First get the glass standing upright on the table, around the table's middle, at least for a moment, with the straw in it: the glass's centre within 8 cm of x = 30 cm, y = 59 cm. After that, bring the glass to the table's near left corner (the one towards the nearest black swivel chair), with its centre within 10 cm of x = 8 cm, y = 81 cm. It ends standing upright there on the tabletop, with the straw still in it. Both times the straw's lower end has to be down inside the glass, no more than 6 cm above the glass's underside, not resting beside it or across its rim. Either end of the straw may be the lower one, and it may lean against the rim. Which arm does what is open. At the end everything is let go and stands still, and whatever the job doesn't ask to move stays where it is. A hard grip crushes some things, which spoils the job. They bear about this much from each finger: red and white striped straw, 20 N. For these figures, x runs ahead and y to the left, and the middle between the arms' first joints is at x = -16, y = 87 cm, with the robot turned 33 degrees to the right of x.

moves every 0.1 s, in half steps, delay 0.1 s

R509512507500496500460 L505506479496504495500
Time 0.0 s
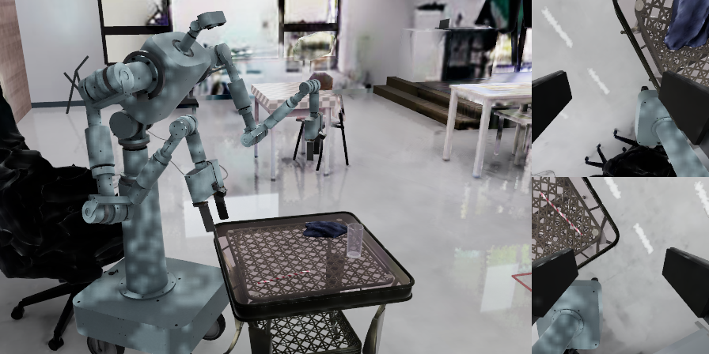C520 R462671596523597491467499405088e387662602 L550678786501600501465501406088e489656812

R518522519502490499460 L511508454490508489500
R527536528502484499460 L513516429484514485500
R534544534500480500474 L516522409480518480500
R539554541500478500489 L517526400479520478500
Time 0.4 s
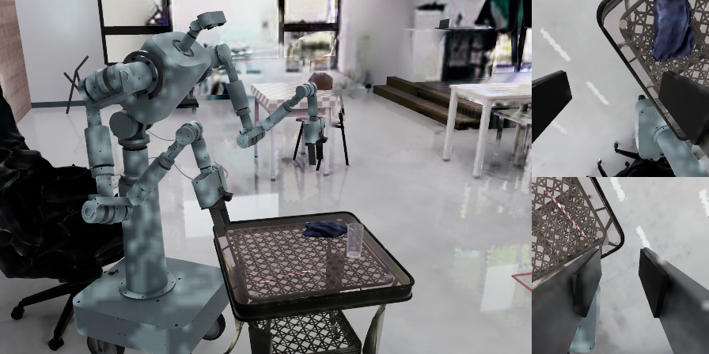C520 R468678601525597493478499402031e385663604 L554682772513599489455496411088e485659812

R544562546502474499500 L517528394478522476500
R545564547502474499500 L518528393478522476500
R547564547502474499500 L517530394477522477500
R544566546503474501500e507510531 L517530396477522477500
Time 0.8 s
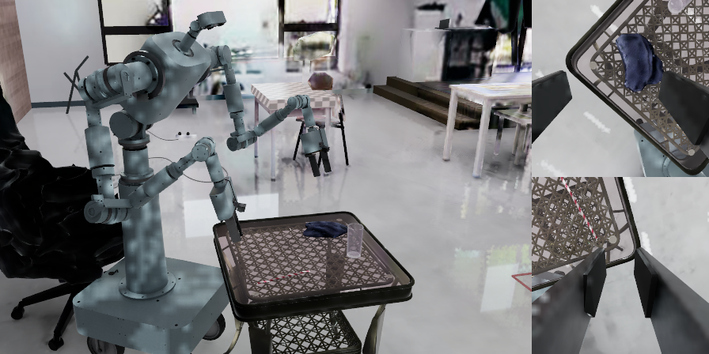C520 R479692610527596498498499400028e384665608 L560688748528591468439492421088e475663812

R544566544502474499500e510510534 L520532397478522476500e458514490
R544568546502474499500 L520532397479522478500e464512490
R544568544502474499500 L519532395477520479500
R540564541502474499500 L522532398477520477500
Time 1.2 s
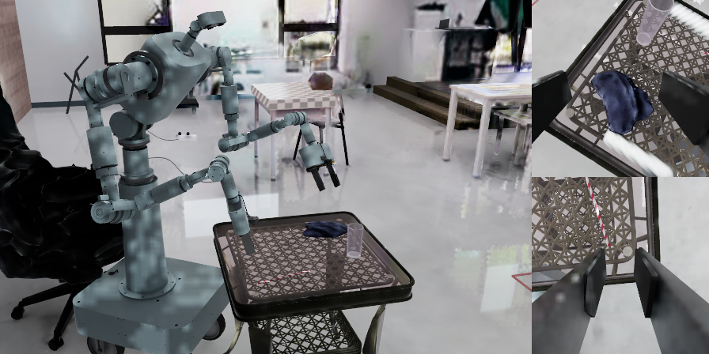C520 R487706617527596503516499401028e386666612 L565695728537579451426493433088e469666811

R537560538500476500500 L520532399477522477500
R533552533500480500500e521504533 L519530408480520480500
R529546528502484499500e519504536 L520528416482518481500
R525540527504486499500 L519520429486514484500
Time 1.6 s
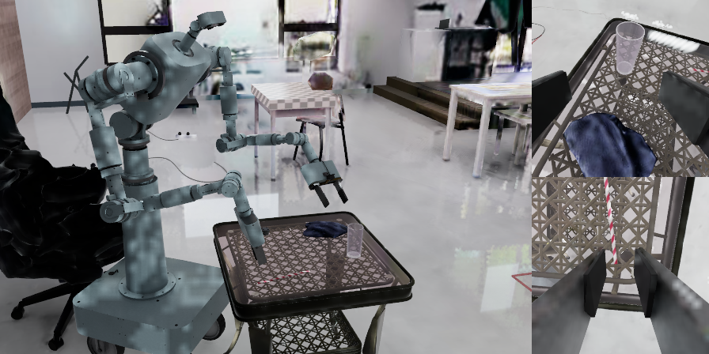C520 R496720625527596508534499406028e390666616 L569703703539560431414497449088e468666811

R519534523503488501500 L517516441487512488500
R515524518501492502500 L513510453490510491500
R514516514502492499500e511502526 L511506466493506494500
R508508510e504504524 L507498478495502498500
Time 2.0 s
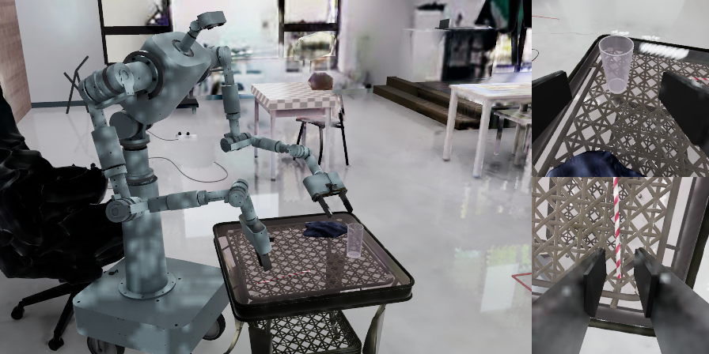C520 R500726627526596511542499409028e393666618 L572707694538552424411501455088e473664810

R501500508 L502494493
R499498504 L501492496
R501498504 L502492495
R502498506 L502492495
R500498506 L502492495
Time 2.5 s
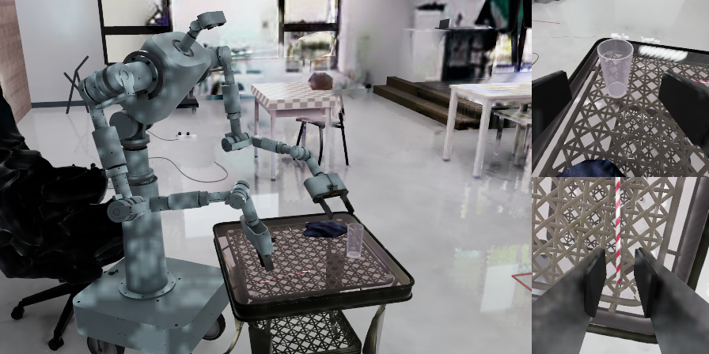C520 R500726628526596511542499409028e393667620 L572707693538552424411500455088e474664810

L501494497
hold
hold
hold
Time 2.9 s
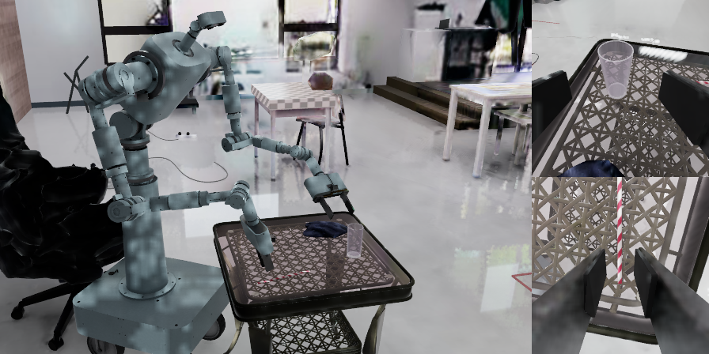C520 R500726628526596511542500409028e393667620 L572707693538552423411500455088e474664810

R505518502 L509510484
R510538505 L518520468
R509542507 L525528451
R509538507e508502527 L529534440499502498500
R508532505e507502530 L528532443
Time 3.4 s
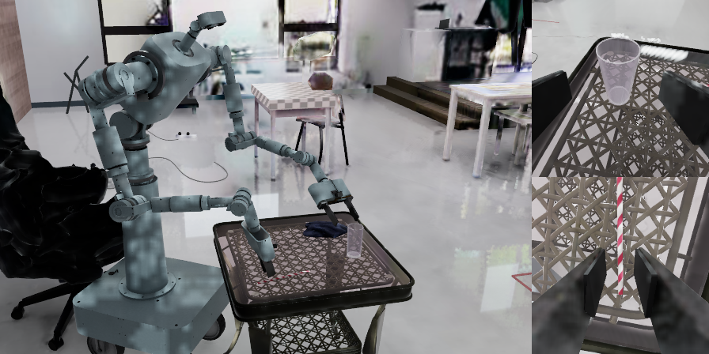C520 R502734629526596511542499409028e394667622 L577713684538551423410501456088e481660803

R507526508 L526528450
R504518505 L523522458
R501512504 L519516463
R501506502 L513512472
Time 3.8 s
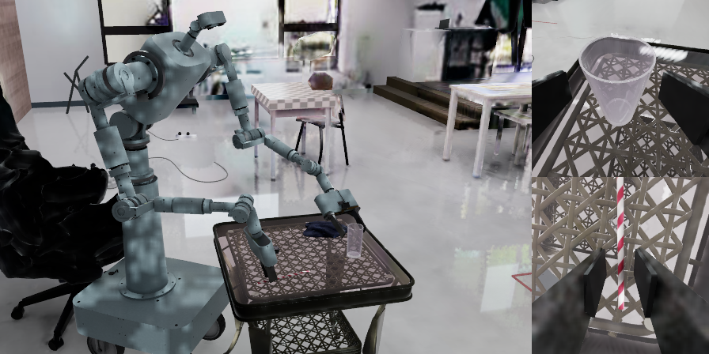C520 R503738630526596512541500409028e395667626 L582719675538551423410501456088e489655794

Re501502519 L511508479
Re501502519 L507504489
hold
hold
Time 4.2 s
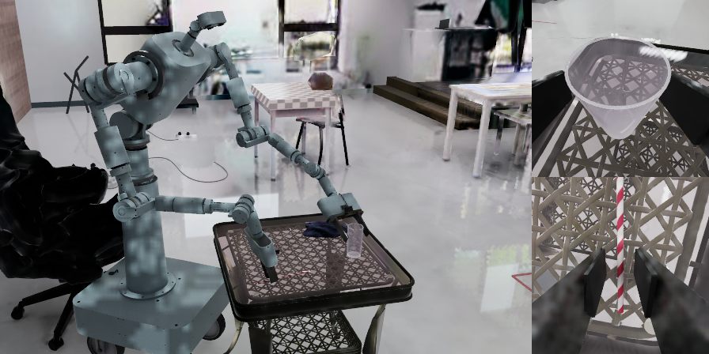C520 R504738630526596512541500409028e396667628 L584720673538551423410501456088e492652791

hold
R499502498498500501478 L500500500502500499462
R500500500498500501478 L498500501502500499462
L497500499500500500480
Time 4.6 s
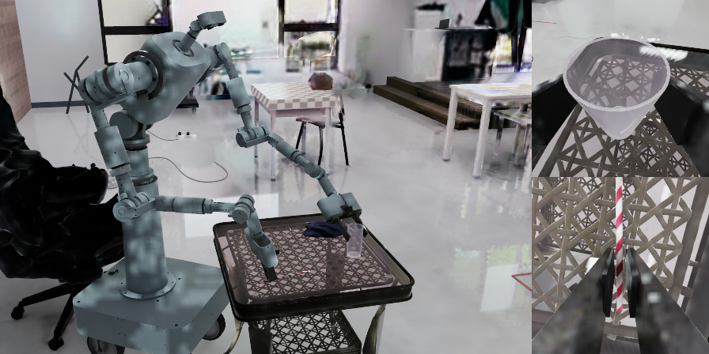C520 R504739630526596511542499409005e396667628 L584720672538552423410502456057e492651790

L500500500500500500493
L501500502500500500493
L501500502500500500493
R500480500 L500482500
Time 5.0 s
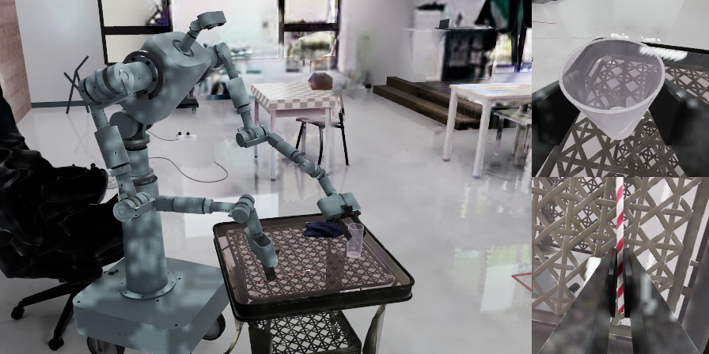C520 R504739630526596511542499409005e396667628 L583720672538552423410501456057e492652790

R500460500 L500464500
R502460499 L499466498
R502464499 L499470498
R502480499e502500512 L500484500
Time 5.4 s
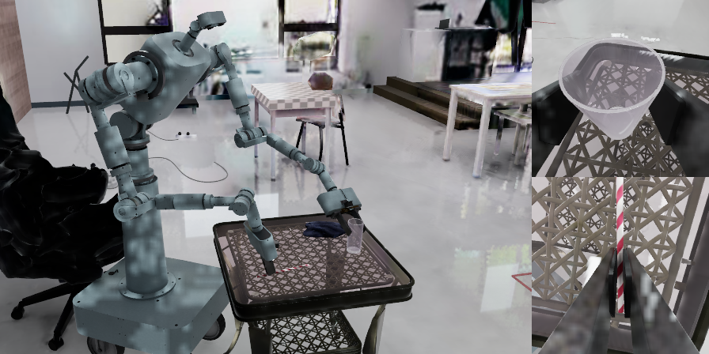C520 R503732631525596511542500409005e396667628 L583714672538552424410501456057e490653791

R502496499e500500513 L500496500
hold
hold
hold
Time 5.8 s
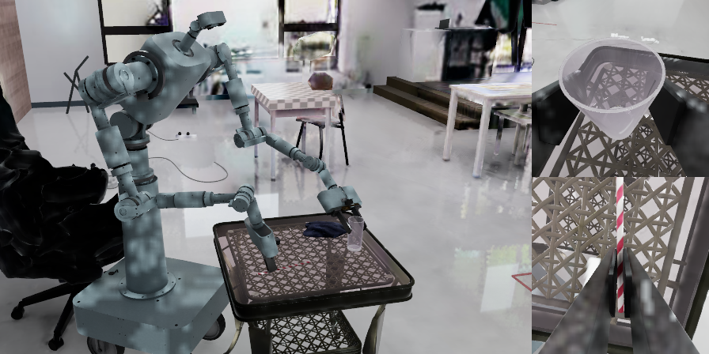C520 R504730630526596511541499409005e397667629 L583713672538552423410501456057e489654792

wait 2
R495488517508508505500 L480498503500506500490
R491478533517518513500 L458498507500514500490
R490464553528528519500 L432498512500522500504
R491450567536538523500 L417498518500528500500
R497440573539540524500e548484555 L407500519500530500490
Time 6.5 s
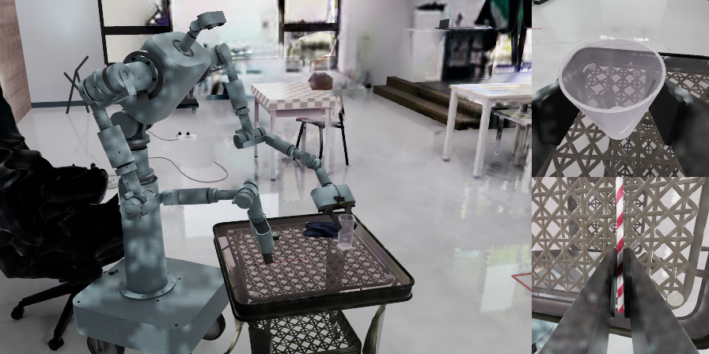C520 R500724639516596523524519405005e402665634 L571711673527551419405501469057e489656799

R500436575539540526500e550480556 L405502520500530500490
R506430574540542528500 L409504518500530500504
R511428571540542528500 L416504516500528500500
R516426567542542527500 L426506514500524500490e489508521
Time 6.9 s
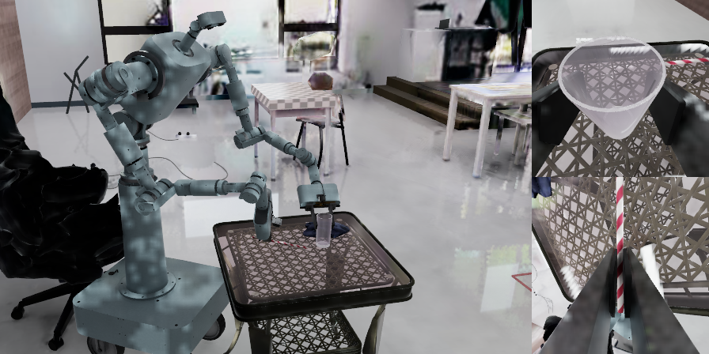C520 R500708656508586550480551416005e413661645 L549711676506551414400501494057e488658810

R520426565541542525500 L435508513500520500490e486508514
R524424559540542528500e523484523 L446514509501518502504
R526424554540542528500e519486517 L456522508501516502500
R530426547540542528500 L474524503500512500490
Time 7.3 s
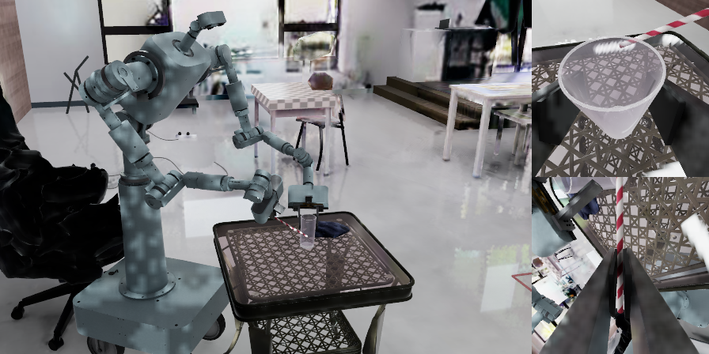C520 R506692669512569572444564448005e420656653 L536715679493551414400500509057e488658813

R533426543542542527500 L486528503500510500490
R537428538542542527500e503490526 L494522502500508500504
R540430534543544529500e496496523 L500516500
R539436526543544529500 L499506498500502500490e493502486
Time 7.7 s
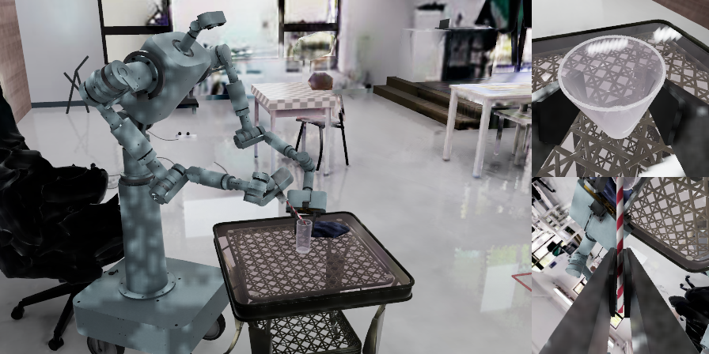C520 R514676678526547584419558492005e421653660 L534720680488552415401501515057e488658812

R540438522543544529500 Le491504488
R538450518542540527500e481496541 L502500499500500500504
R536460517539538526500e471502536
R525482510532532522500 L500500500500500500490
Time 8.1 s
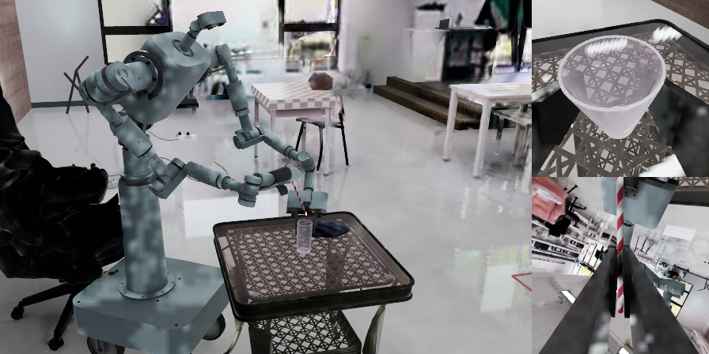C520 R522665681544529585413539531005e419652668 L535720680488552416401501515057e488658811

R520492508526528518500
R515502505521520516500e462516507 L500500500500500500504
R508506504514514510500e470516498
R504506501506508504500 L500500500500500500490
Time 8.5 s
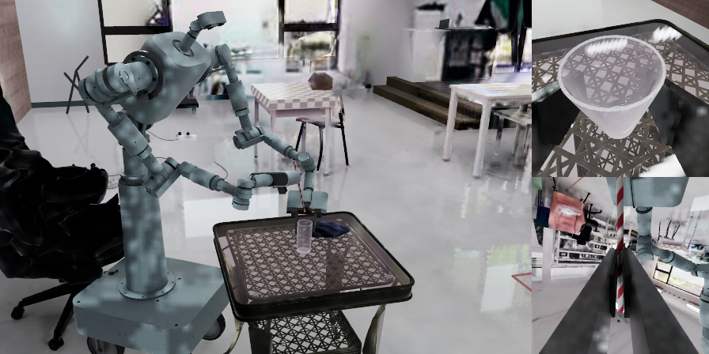C520 R527664682558520579418519555005e413653673 L535720680488552416401501515057e488658811

R498504501 L500500500500500500504
hold
L500500500500500500490
hold
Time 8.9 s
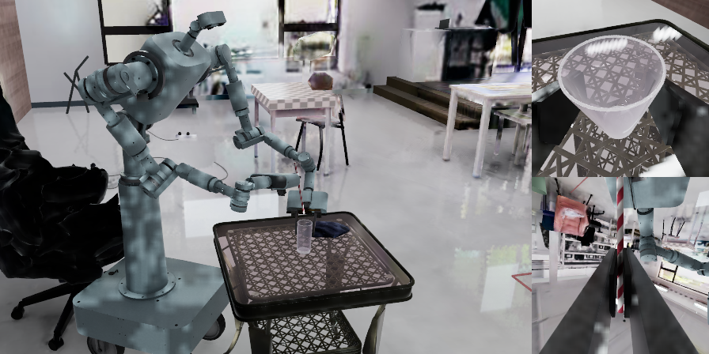C520 R526664683558519579419518555005e411654673 L535720680488552416401501515057e488658811

R503516501 L500500500500500500532
R503530501 L500500500500500500532
R503546501e479524467 L500500500500500500516
R504560501501500502500e473530456
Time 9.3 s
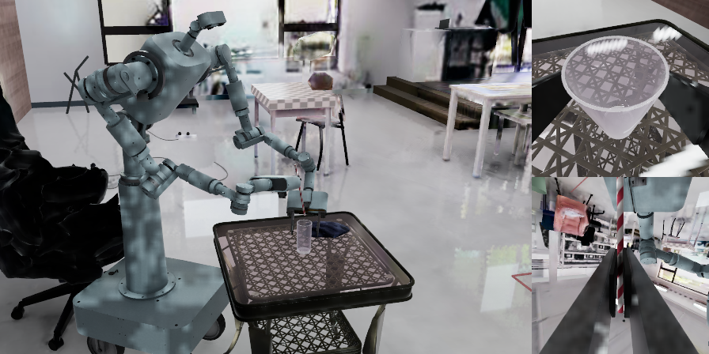C520 R528669683559519579419518556005e410655671 L535720680488552416401501515088e488658811

R502572499
R502572499
R504568501e486518462
R504562499e486520456
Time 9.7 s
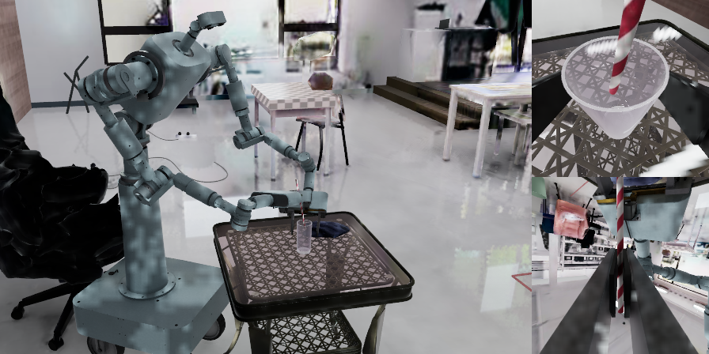C520 R529684683558519579419517556004e407659664 L535720680488552416401501515088e488658810

R499558498
R502548499 Le491504493
R504538501 Le489504493
R504532499e493510470
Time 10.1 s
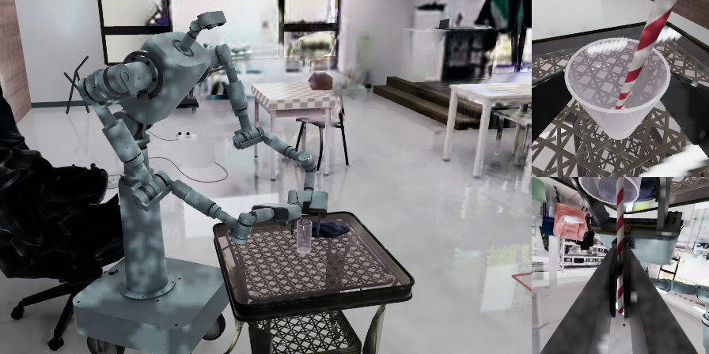C520 R529696683558520579418517555004e406661658 L535720680488552415401501515088e487658810

R502522499e491512469
R498520501
R500510500
hold
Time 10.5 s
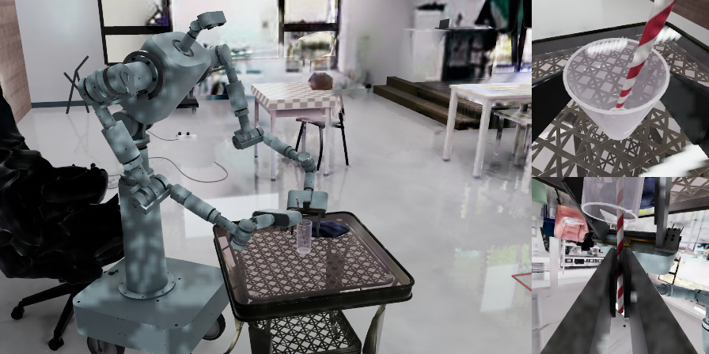C520 R529699683558520579419517555004e405662655 L535720680488552415401501515088e487658810

hold
hold
R500500500500500500536
R500500500500500500536
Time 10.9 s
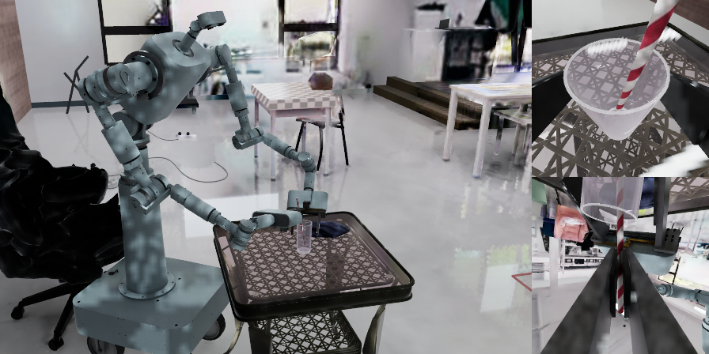C520 R529699683558520579419517555013e405662655 L535720680488552415401501515088e487658810

R500500500500500500519
hold
hold
hold
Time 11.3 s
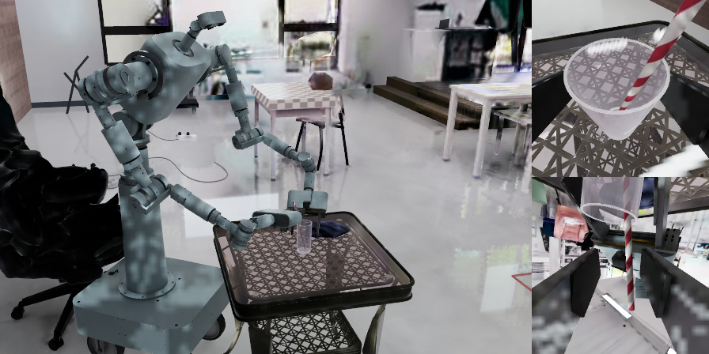C520 R529699683558520579419517555040e405662654 L535720680488552415401501515088e487658810

R484494478
R467488457
R456478437
R447468426
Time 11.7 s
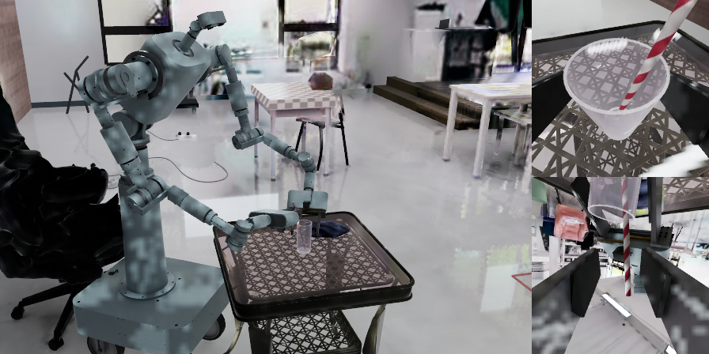C520 R525697677558520579418517555040e402663653 L535720680488552415401501515088e487658810

R456466439e462514467
R470468458e469512473
R484484478
R496498495
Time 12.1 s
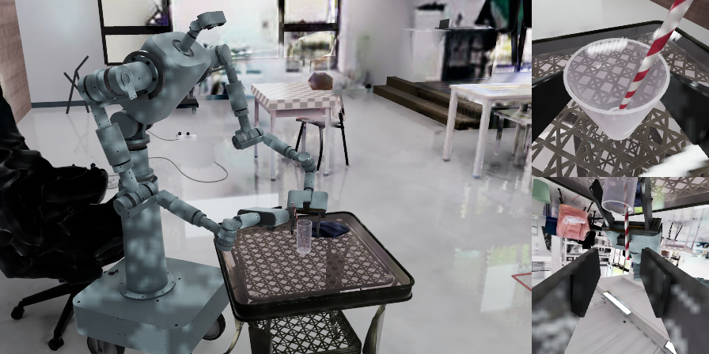C520 R517689664558519579419518556040e396666647 L535720680488552415401501515088e487658810

hold
hold
hold
L500500500500500500462
L500500500500500500462
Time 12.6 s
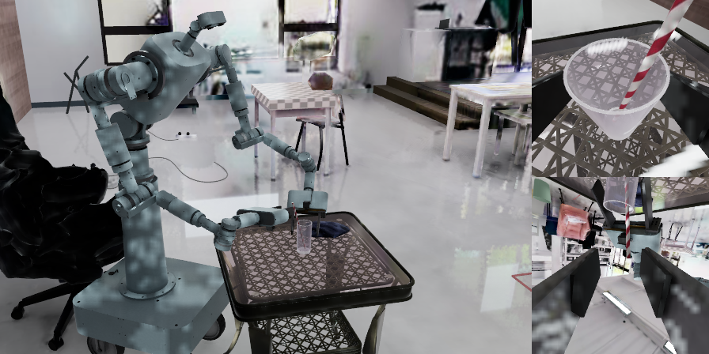C520 R517689664558520579419518556040e395666647 L535720680488552415401501515070e487658810

L500500500500500500480
L500500500500500500493
L500500500500500500493
L500500500500500500494
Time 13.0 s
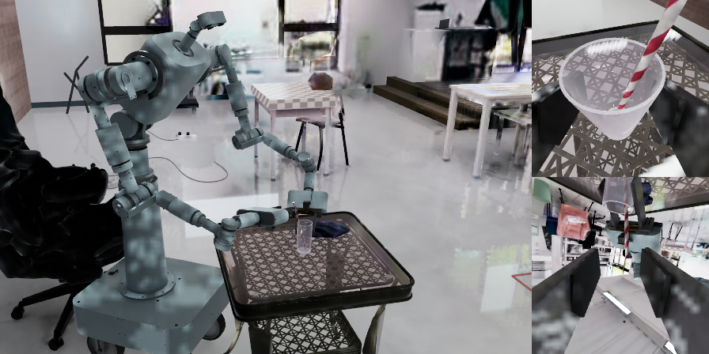C520 R517689664558520579419518556040e395666647 L535720680488552415401501515057e487659810

L493478505500502500504
L484458510500504500490
L453464530500506500490
L424474549500508500504
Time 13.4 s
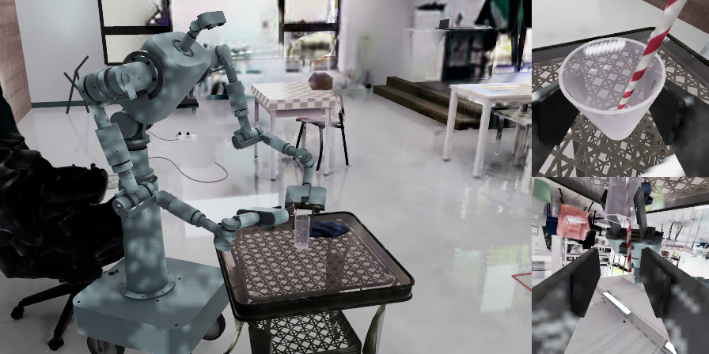C520 R516689664558520579419518556040e395666647 L530712681485551415402501518057e484660815

L407488560500510500500
L404496563500510500490
L400502564500510500504e431518568
L400502564500510500500e430514564
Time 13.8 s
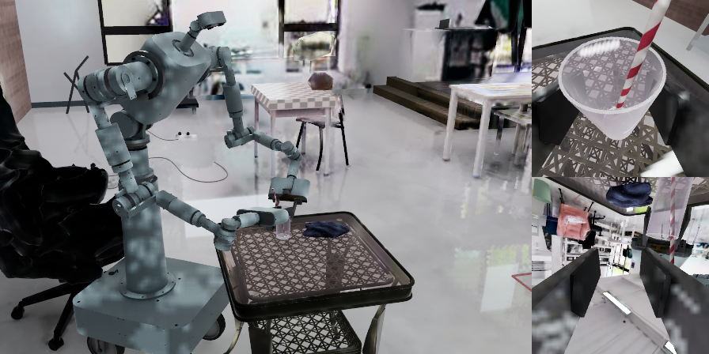C520 R516689664558520579419518556040e395666647 L509711695479552417403501526057e473663831

L400502564501508502490
L402504564501510502504
L407506560500510500500
L412506556500508500500
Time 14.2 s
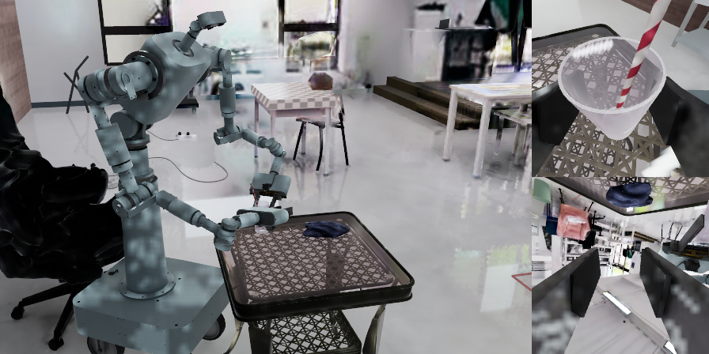C520 R516689664558520579419518556040e395666647 L489711708473551418405501532057e461664844

L420506550501508502500
L429508545500506500500
L442514538500506500500e457492535
L448518532
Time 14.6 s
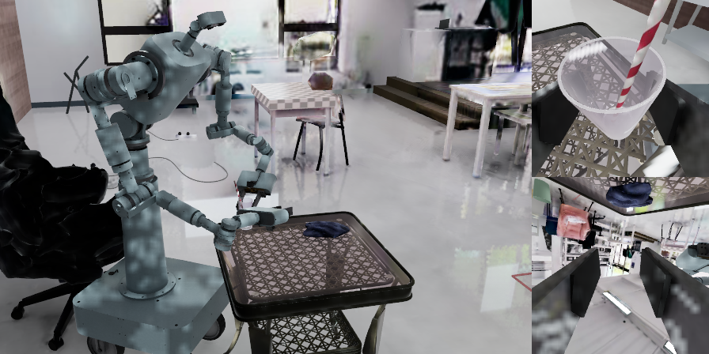C520 R516689664558520579419518556040e395666647 L473713718468551420407501538057e452662854

L465524521500504500500
L476530515
L489524506
L496520501501502502500
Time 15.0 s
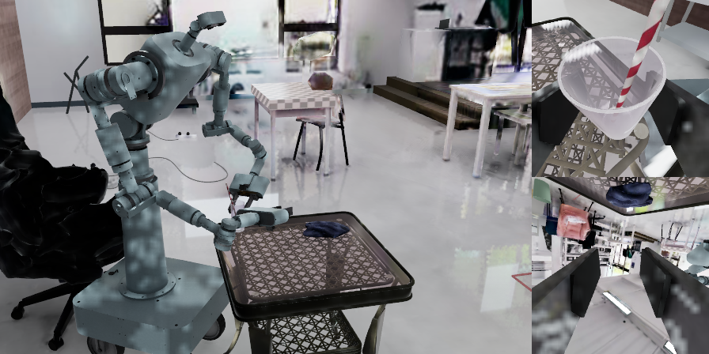C520 R516689664558520579419518556040e395666647 L468718721467551421408501539057e448661857

L500510500
hold
hold
hold
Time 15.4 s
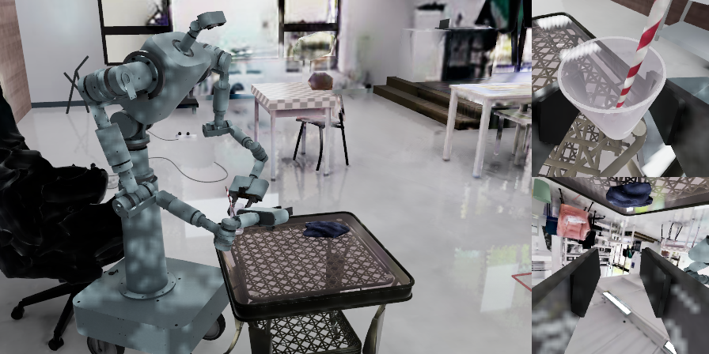C520 R516689664558520579419518556040e395666647 L467720722466552421408500540057e448661856

L500500500500500500532
L500500500500500500532
L500500500500500500515
hold
